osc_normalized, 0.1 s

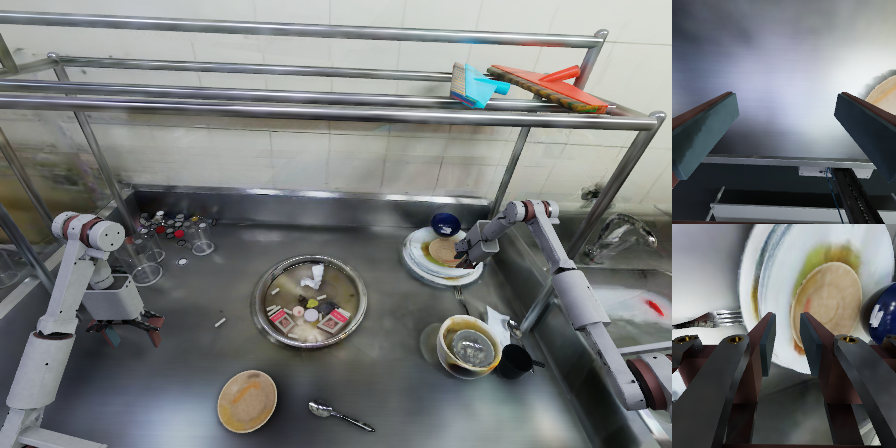R 842 -397 110, 47 1 -88, 88 0 47, 22. L 526 411 135, 1 0 -100, 4 -100 0, 78. Base. Camera 111 -3 760, 81 -1 -58, 0 -100 2

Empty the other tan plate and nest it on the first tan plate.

[0.041, 0.014, -0.058, 0.012, -0.004, 0.004, 0.40, 0.000, 0.000, 0.000, 0.000, 0.000, 0.000, -1.00, 0.000, 0.000, 0.000]
